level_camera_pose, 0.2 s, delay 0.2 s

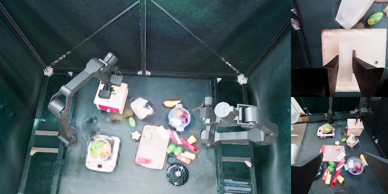R 197 1004 292, -76 64 14, 19 1 98, 86. L -182 1219 542, 25 97 -6, -24 0 -97, 19. Camera 1349, -1 93 37, 100 1 0
R549751323424564514519501598086 L455805385525597494476500403019

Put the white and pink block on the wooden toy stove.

L455805385525597494476500403036
